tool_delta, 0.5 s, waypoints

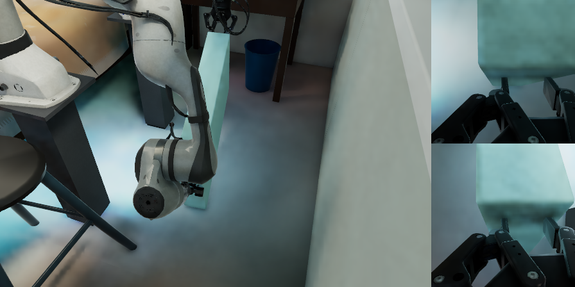R 19 527 1232, -9 90 -42, -98 0 21, 44. L -81 754 637, 16 68 72, 98 0 -21, 44. Camera 1011, 1 67 74, 100 -1 0

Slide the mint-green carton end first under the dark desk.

R483506517500502500501 L515499509501496500501
